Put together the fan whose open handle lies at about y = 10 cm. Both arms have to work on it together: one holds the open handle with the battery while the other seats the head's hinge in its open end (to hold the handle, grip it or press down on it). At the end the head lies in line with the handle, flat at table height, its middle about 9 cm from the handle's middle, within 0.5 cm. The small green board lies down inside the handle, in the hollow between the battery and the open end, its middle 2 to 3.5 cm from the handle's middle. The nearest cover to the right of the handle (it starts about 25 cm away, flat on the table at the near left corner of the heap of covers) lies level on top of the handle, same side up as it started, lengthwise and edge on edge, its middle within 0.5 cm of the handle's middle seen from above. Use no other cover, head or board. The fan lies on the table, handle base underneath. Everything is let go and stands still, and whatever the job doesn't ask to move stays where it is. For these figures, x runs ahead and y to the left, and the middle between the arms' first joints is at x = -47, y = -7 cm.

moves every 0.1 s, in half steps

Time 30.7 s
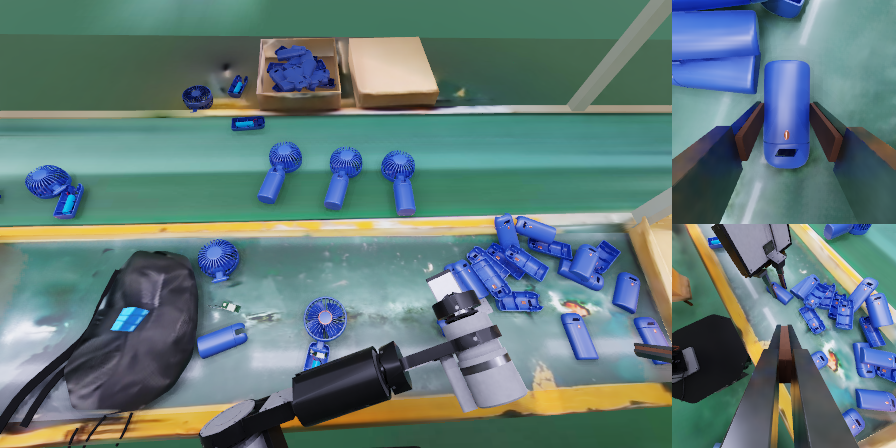C559 R613618265444577530547500588000e710623230 L569664286539591515535500406039e469626240

L500500500500500500491
L500500500500500500491
L500500500500500500491
L500488500
L500476500
L500472500
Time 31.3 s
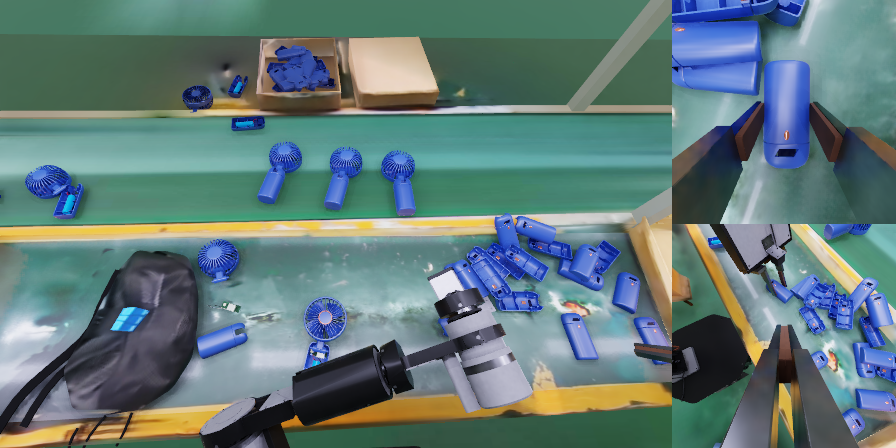C559 R613618265444577530547500588000e710623230 L569661286539591515535500406039e469625241

L500472500
L501472502
L501472502
L500472500
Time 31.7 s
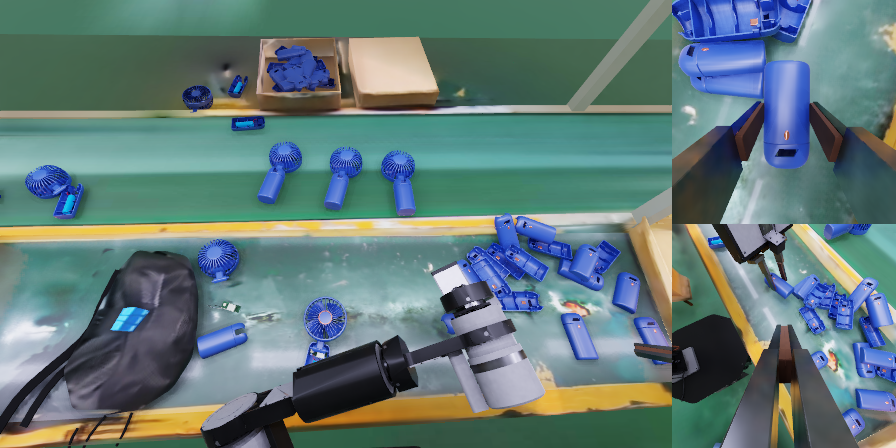C559 R613618265444577530547500588000e710623230 L569655286539591515535500406039e470623242

L500476500
L501486502e496488512
L501496502e494492509
hold
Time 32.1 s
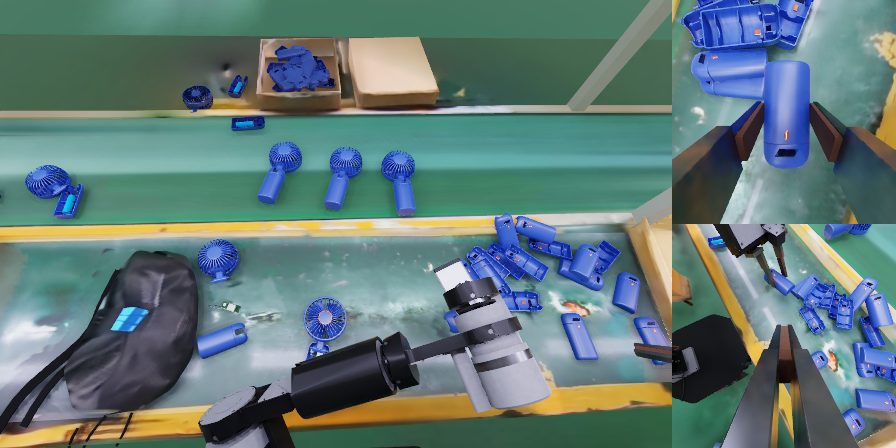C559 R613618265444577530547500588000e710623230 L569652286539591515535500406039e470621244

hold
hold
L499500498500502500490e498500501
L495502496500506503490e498500501
L489504495501510504490e497500502
